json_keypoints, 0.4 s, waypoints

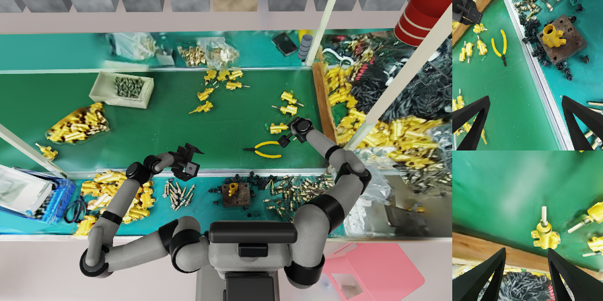R 555 -285 81, 22 -36 -91, 84 54 -2, 51. L 341 175 204, 19 -68 -71, -80 31 -51, 89. Camera -114 44 1196, 46 2 -89, 2 -100 -1
{"right": {"points": [529.3, -241.6, 189.5, 525.3, -304.4, 81.2, 585.2, -265.7, 80.0]}, "left": {"points": [319.0, 257.2, 288.5, 297.5, 192.1, 175.8, 385.3, 158.4, 231.5]}}

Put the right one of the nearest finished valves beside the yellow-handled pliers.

{"right": {"points": [557.5, -248.4, 182.5, 558.4, -312.8, 75.2, 616.5, -271.6, 74.6]}, "left": {"points": [315.9, 252.2, 257.3, 288.6, 169.1, 158.6, 384.3, 150.8, 207.9]}}
